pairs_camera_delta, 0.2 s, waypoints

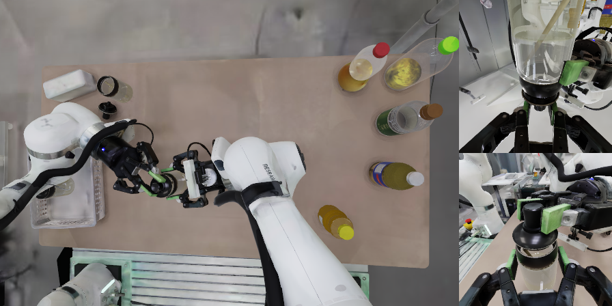R -158 80 737, -91 21 36, -21 -98 4, 62. L -173 76 670, 78 54 -31, 55 -83 -8, 27. Camera 852, -14 -1 -99

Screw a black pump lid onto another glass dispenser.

R: position x=+0 y=+0 z=+0 grip=-40 | L: position x=+0 y=-1 z=+6 rotation rx=-0.1 ry=+0.2 rz=+0.2 grip=-27
